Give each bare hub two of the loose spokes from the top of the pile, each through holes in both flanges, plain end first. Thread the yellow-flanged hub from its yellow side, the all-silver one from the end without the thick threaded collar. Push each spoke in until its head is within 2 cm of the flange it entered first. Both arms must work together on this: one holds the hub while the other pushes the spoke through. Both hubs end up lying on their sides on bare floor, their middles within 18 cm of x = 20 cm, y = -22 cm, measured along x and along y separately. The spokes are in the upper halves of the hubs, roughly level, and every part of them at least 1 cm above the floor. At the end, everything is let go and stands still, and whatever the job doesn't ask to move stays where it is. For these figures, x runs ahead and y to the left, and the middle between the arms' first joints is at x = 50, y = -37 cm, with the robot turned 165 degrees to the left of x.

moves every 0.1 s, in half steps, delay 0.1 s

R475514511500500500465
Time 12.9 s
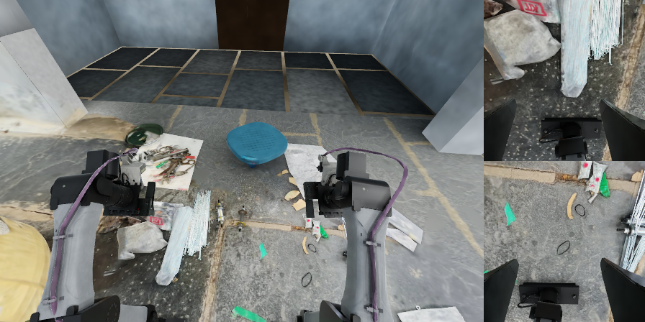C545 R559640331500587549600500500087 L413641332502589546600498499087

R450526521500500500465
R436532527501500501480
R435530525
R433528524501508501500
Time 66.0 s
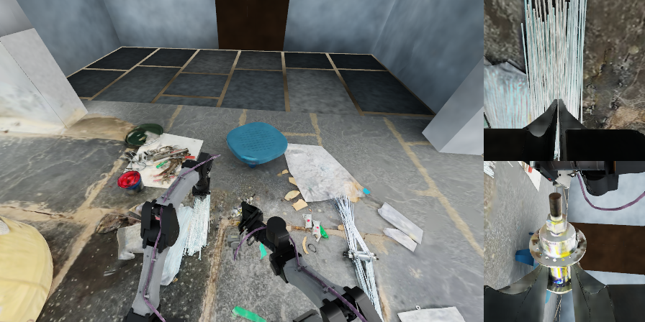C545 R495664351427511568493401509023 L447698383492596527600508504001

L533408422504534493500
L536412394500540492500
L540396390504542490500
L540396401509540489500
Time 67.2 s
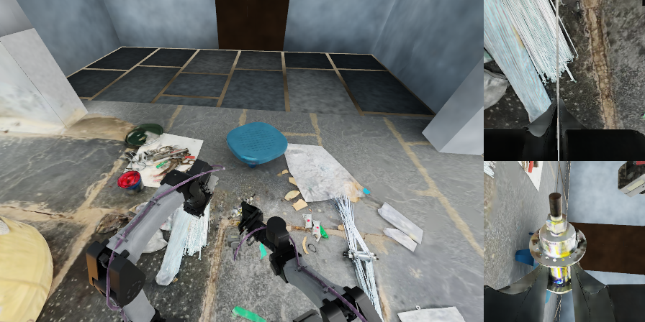C545 R495664351427511568493401509023 L455670343506596527593504463001

L541454411501534490500
L544458411501534490500
L544460411501534490500
L547464414501530490500
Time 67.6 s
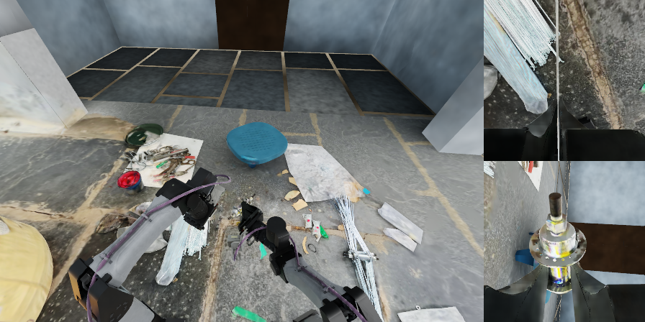C545 R495664351427511568493401509023 L460666330511596525586503449001

L547470422501528490500
L545474432500522492500
L538478442499516490500
L530480456499512490500
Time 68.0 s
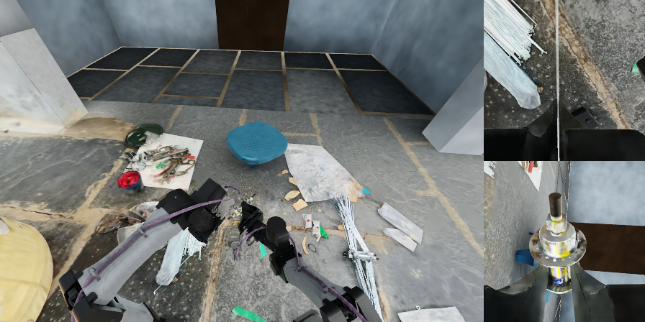C545 R495664351427511568493401509023 L466664320515596523578503437001

L524480479500506492500
L524480493500504492500
L525480500500504492500
L525480500500504492500
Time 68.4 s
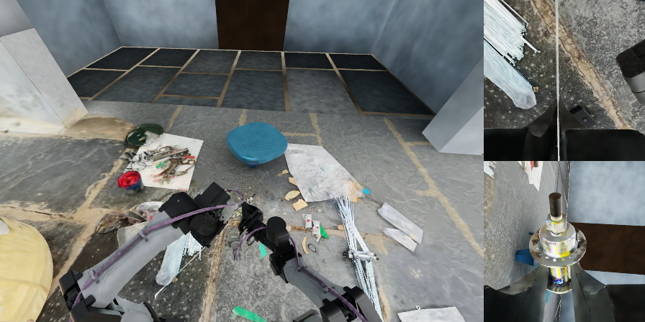C545 R495664351427511568493401509023 L468664318516596522577502436001

L528478503500504492500
L530474507501504490500
L532472510503504489500
L532474510501504490500
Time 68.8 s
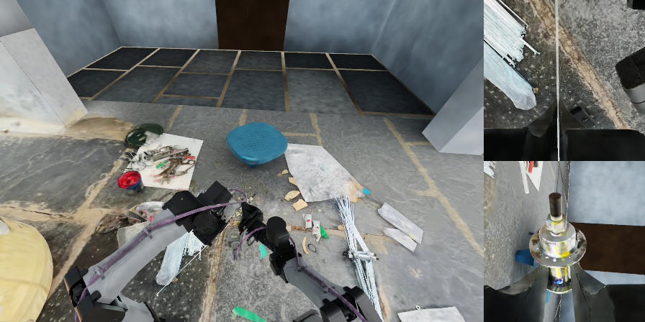C545 R495664351427511568493401509023 L470664319515596522577502436001

L530476507501504490500
L528476503501504490500
L524476499501504490500
L521474499503504489500
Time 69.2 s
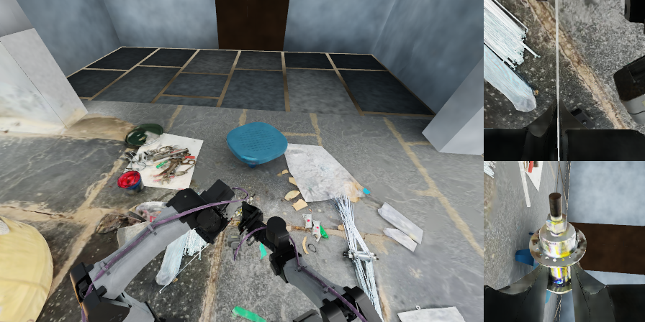C545 R495664351427511568493401509023 L471664320515596522577502436001

L523474497503504489500
L523474497501504490500
L523474497501504490500
L523474497503504489500
L523476497501504490500
L521476496501504490500
